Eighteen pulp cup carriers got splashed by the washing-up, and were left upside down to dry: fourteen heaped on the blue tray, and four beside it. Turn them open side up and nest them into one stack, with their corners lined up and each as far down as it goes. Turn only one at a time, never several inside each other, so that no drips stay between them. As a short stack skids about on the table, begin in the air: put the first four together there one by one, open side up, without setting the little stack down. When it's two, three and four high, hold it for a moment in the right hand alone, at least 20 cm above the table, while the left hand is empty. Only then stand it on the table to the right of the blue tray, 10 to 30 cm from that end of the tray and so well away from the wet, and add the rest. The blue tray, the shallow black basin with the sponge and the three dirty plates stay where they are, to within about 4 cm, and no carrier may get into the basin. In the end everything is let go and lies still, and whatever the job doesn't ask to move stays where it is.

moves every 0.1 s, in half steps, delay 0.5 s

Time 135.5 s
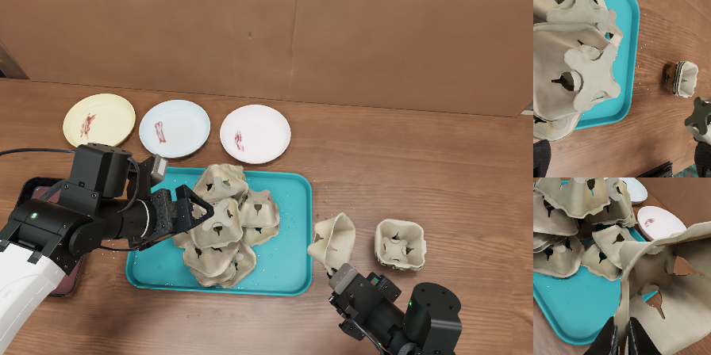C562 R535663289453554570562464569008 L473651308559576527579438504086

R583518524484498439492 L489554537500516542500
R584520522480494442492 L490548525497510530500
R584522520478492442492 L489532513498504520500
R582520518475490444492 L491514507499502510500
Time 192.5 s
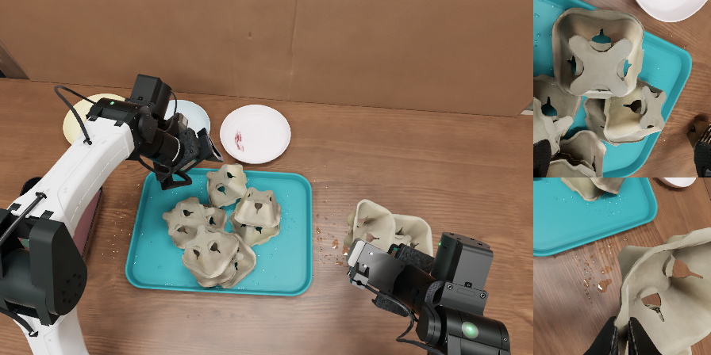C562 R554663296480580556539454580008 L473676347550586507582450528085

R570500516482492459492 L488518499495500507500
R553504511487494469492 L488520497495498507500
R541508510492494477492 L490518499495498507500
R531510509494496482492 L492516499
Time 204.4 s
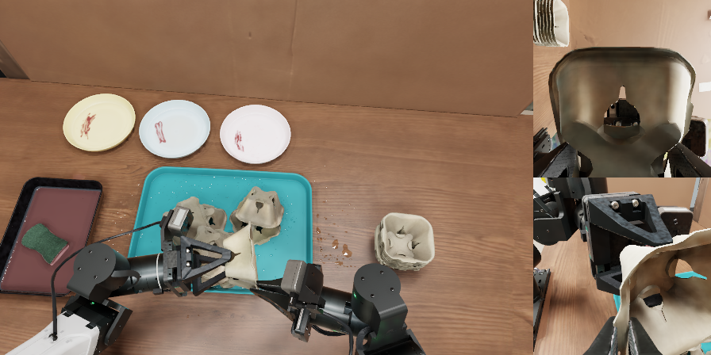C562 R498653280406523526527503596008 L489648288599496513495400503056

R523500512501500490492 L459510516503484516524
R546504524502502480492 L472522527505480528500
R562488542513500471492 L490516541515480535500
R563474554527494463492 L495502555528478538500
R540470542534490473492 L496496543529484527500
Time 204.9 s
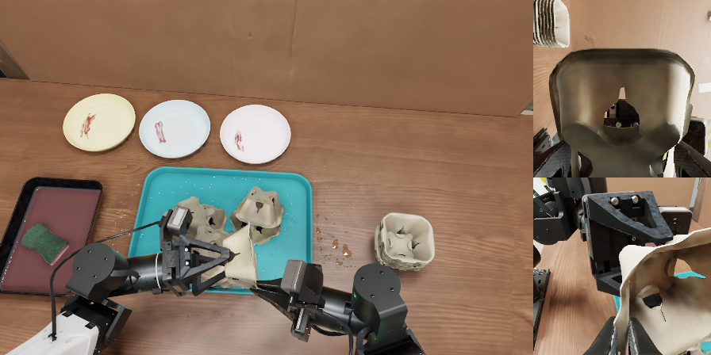C562 R498653280406523526527503596008 L487647290599496516496400503085

R540474546537488470492 L498502540525488532500
R551484549529490463492 L504514540516492541500
R545486548527494469492 L505510532515496531500
R549490556529494465492 L503508534519498534500
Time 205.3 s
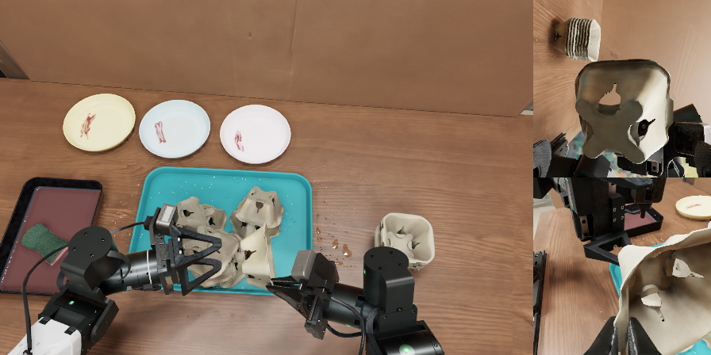C562 R508658284413542526534513593008 L484652295596515524513401510085

R560494557522496460492 L501518534512500541500
R549492552521498468492 L502514526511502533500
R557498551521498462492 L501512530515506533500
R567500550514498458492 L499518528510508539500
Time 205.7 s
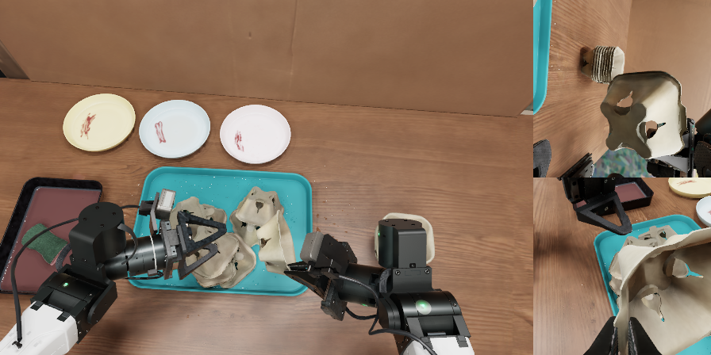C562 R515657290419553526532503595008 L485653301591529530529404505086

R557498547513498467492 L500516522507508531500
R565502546515498462492 L496514524511512533500
R574504541512500459492 L492520523506516540500
R562498536511500467492 L496518518507514531500
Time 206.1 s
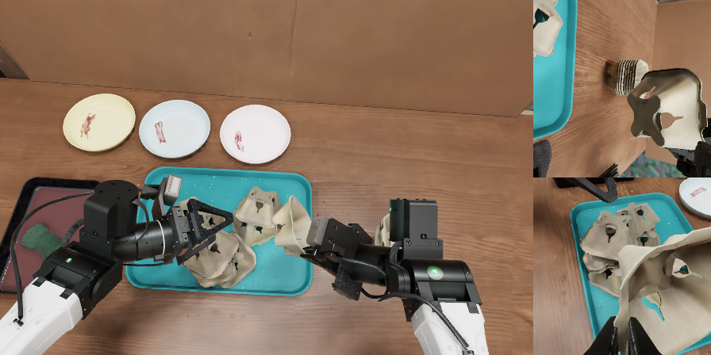C562 R522657295429565527531494595008 L485655306584544531545411503086

R571502530509500463492 L492518517509518531500
R583504526508500457492 L483522510503522536500
R569500526509500465492 L487518509505518528500
R574504517506500461492 L483518510507522529500
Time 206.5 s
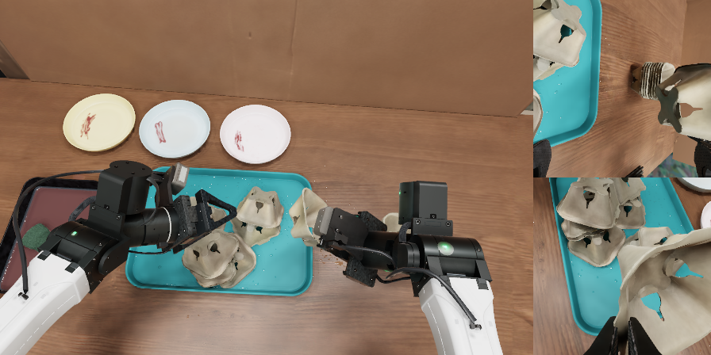C562 R531658301442576529530486594008 L485658310576560526561421502086

R583504510504500457492 L474520502501524534500
R571500511505500465492 L480516504502520526500
R577502507505500463492 L478518502503524528500
R587504502504500457492 L471520495497528532500
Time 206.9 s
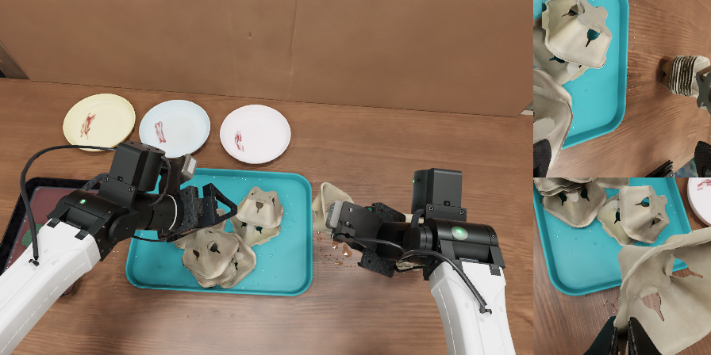C562 R541659305458585532528479594008 L483660313567571521573432496086

R570500501503500466492 L476516500498524524500
R576502499502500462492 L476518500500528524500
R586502496504500457492 L470520497497530528500
R572500497505500465492 L474516498496524522500
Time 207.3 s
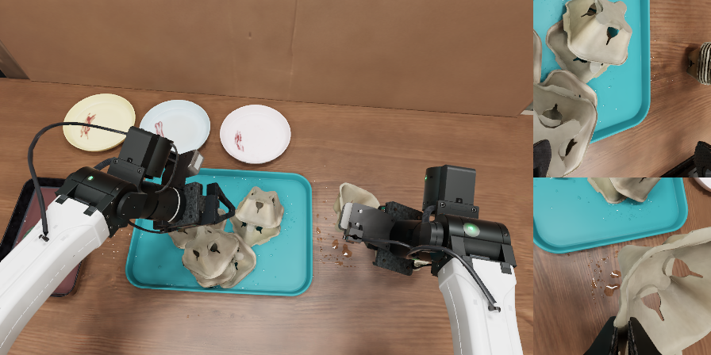C562 R550660305473591532526474593008 L480662312558580513581443489086

R575506491502500462492 L474520500496528524500
R579512487500500458492 L469520495492530525500
R569512486499500466492 L476518498494526521500
R555524485499500470492 L478520498494524519500
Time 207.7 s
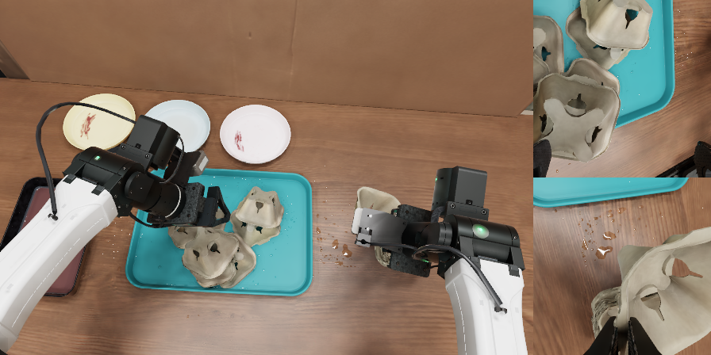C562 R561661304491594533522470593008 L477664311547588503587454480086

R543534488500498474492 L479518494494524517500
R537538487498500478492 L481518494492522517500
R533532489498500482492 L483518494491520515500
R527518489499500486492 L487514493493516511500
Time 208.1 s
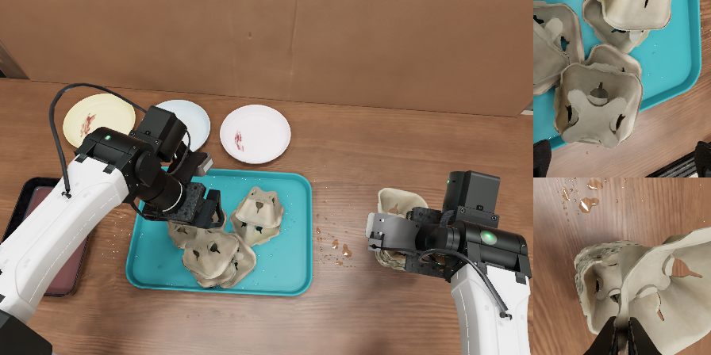C562 R570662304508594534518465592008 L473666311537593495588464469086

R521506490499498490492 L491518491493514509500
R518498494499498492492 L495522488493514509500
R514496497501498494492 L495526486493512509500
R512496497 L497526484491512509500
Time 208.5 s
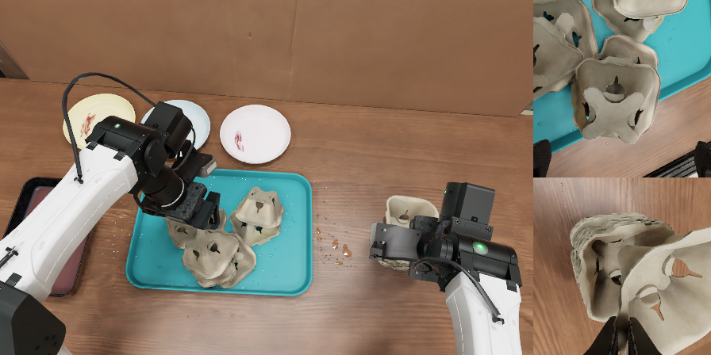C562 R574668303517592535514463592008 L471668312529595489587469462086

R512496497 L498526482489512509500
R512496497 L498530482489512509500
R508498497 L498524482491510507500
R504500498 L498516482492508505500
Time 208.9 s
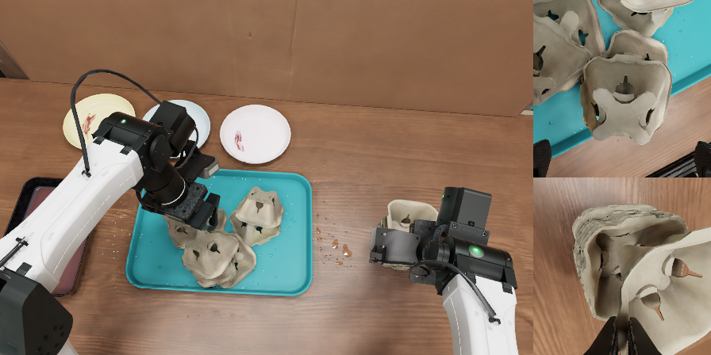C562 R575669303519592534513464592008 L470670312525596488586472457086

L496514482492506505500
L496514482490506505500
L496512482490504503500
L499512484492504503500
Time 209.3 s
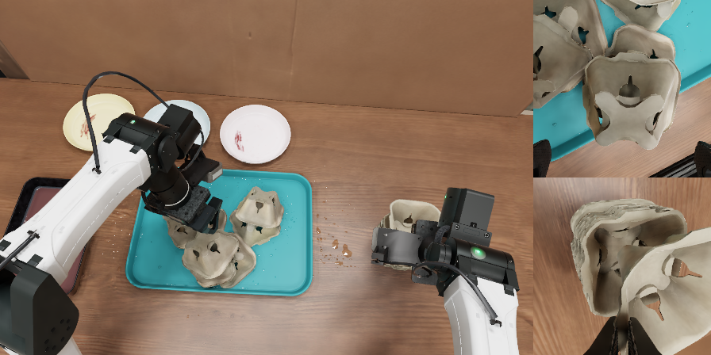C562 R576669302520592535512463592008 L470672312522596485585473454086

L499510486494504503500
L499508486494502503500
L497508488494500503500
L497508492
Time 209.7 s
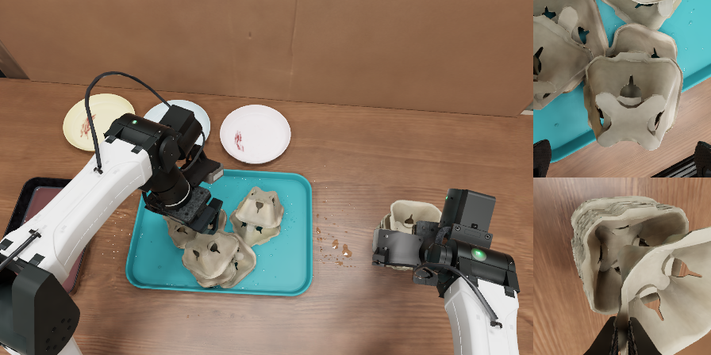C562 R577669302520592535512463592008 L469673311521596484584474453086

L498506496
hold
hold
hold
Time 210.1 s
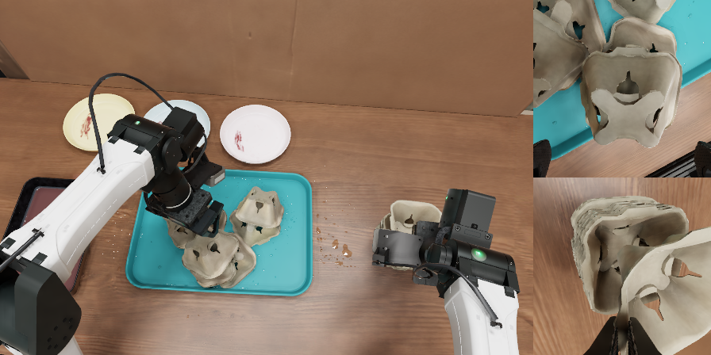C562 R577669302520592535512463592008 L469673310520596482584474452086

hold
R504522500504502500492 L507526489502500496500
R508546501508504497492 L512554479503500492500
R503542494 L512540481505500491500
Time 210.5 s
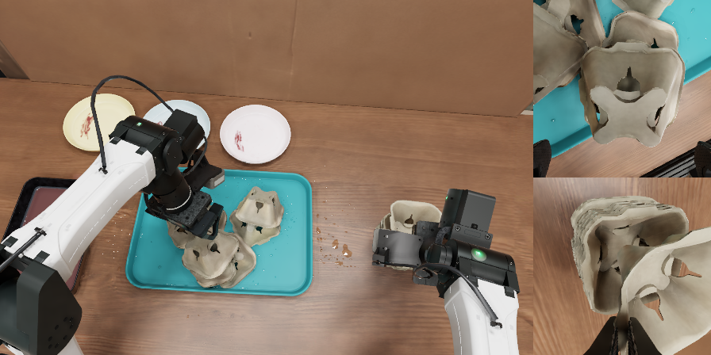C562 R577669302520592535512463592008 L469674310520596481584473453086

R499538492 L515516487505500491500
R500528498 L520504498511498489500
R500526498 L520504500509498489500
R500526496 L516502497507498491500
R500516498 L514490503507496491500
R500510498 L512484503507496493500
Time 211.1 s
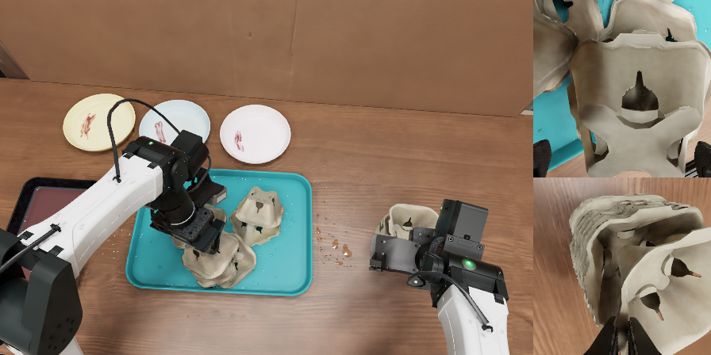C562 R577675302522590538512459591008 L469685306519596478584473452086

R500506500 L513478507507496491500
R500506500 L511478507507498491500
R500506500 L511478509507498491500
R500506500 L511478509507498491500
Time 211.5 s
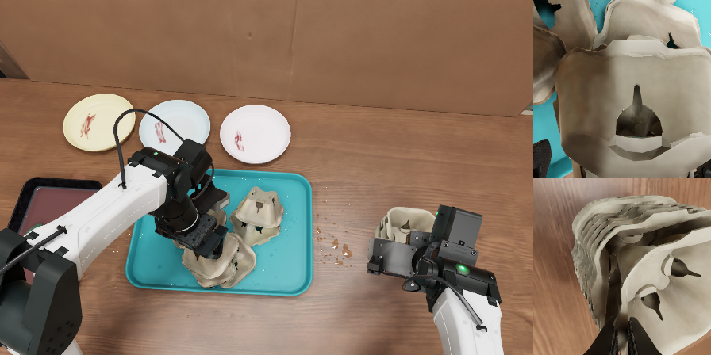C562 R577678302522590538512458590008 L470689304520596479583472452086

R500506500500502500526 L509478507507498493460
R500506500500502500526 L507484505506498495460
R500506498498500502517 L505490506504498498460
L502498504502500500460
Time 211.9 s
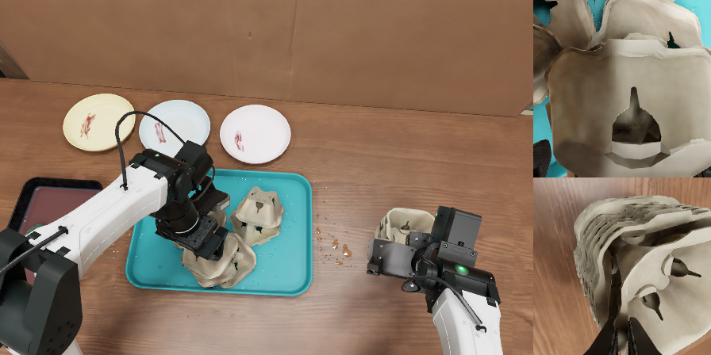C562 R577679302522590538512459590008 L471689304520596479583472452086

L502498502500500500460
hold
L505488510506500497490
L508476517510500495490
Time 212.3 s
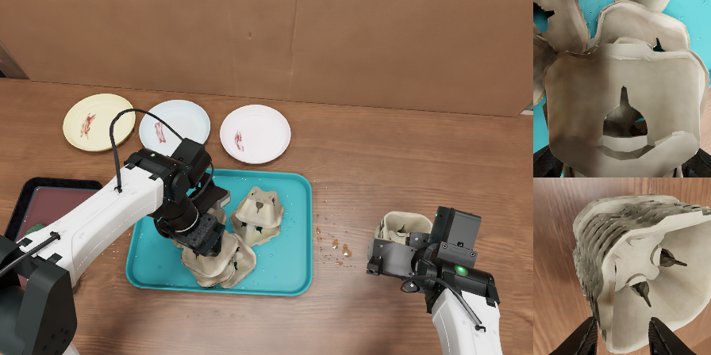C562 R578679302523590538512458590032 L472687305523596482583471452069

R491462487502500504505 L502444520510500495490
R483426473505500508505 L494414523508500497490
R472404483522500518500 L492412521511490489490
R466394503539500527500 L494428521516478480490
R447420497536500539500 L495446514514468475490
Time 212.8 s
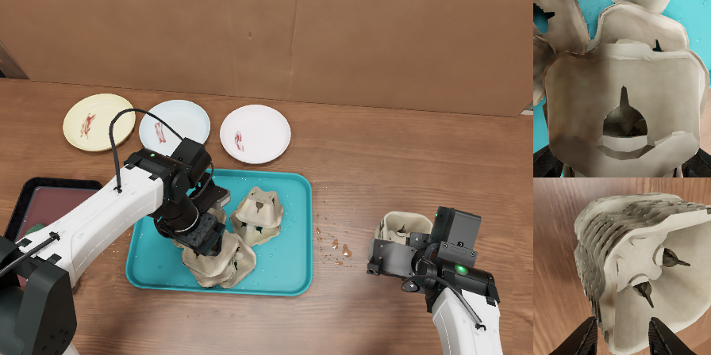C562 R578679302523590538513459590032 L472687305523596483583471452069

R433436494533498547500 L501458508511462471490
R423440495533496549500 L508472499503460470490
R419444493531494551500 L514476497499460468490
R415454488525494556500 L522480498497462464490
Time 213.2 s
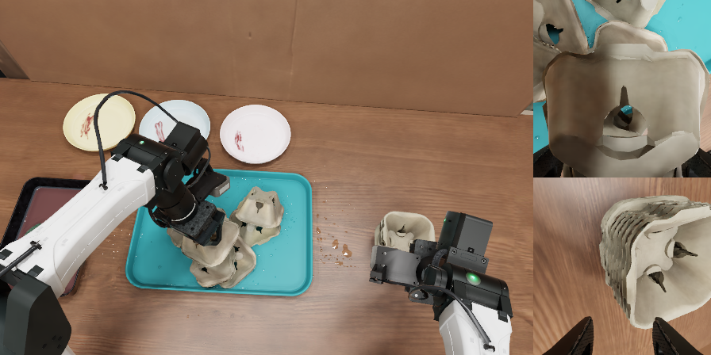C562 R576672295517591538517459590037 L473674308529595490583470453069

R410462484522492558500 L526484496494462462490
R408468480518490559500 L528490495490464461490
R408468478516490559500 L531492493488466459490
R409466476514488559500 L535494491486470457490
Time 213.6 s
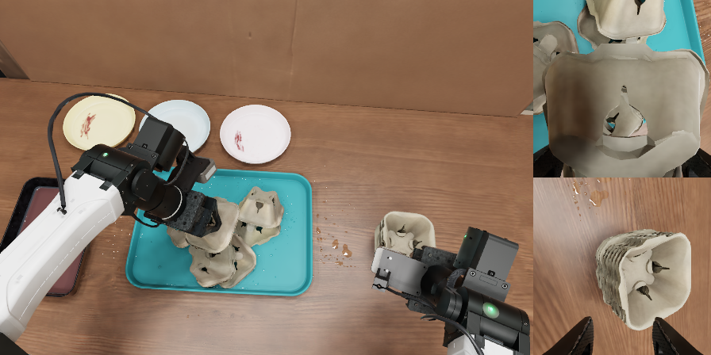C562 R567665292498586551528452583037 L476666311546589507584460464069

R409466476512488559500 L535494487484474455490
R409464476510486559500 L538494476482478454490
R407464473506484562500 L537494468479482452490
R407464471502480560500 L530494457477486452490
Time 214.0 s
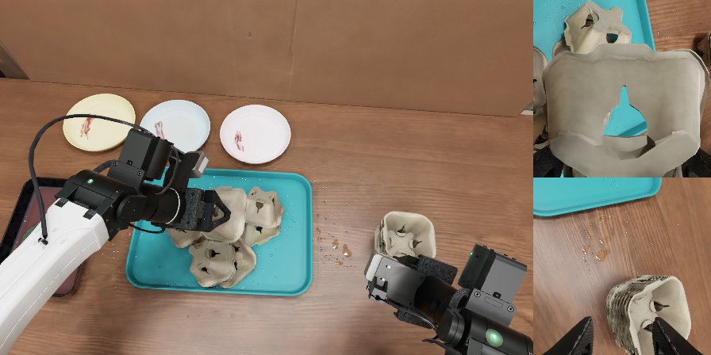C562 R556661289476578557538454580037 L482662314562575521578443475069

R405462469502478560500 L524494452475490452490
R407462469499476558500 L515496444475494452490
R408460466497476558500 L509498441473500452490
R410460466493474557500 L502504436472506454490
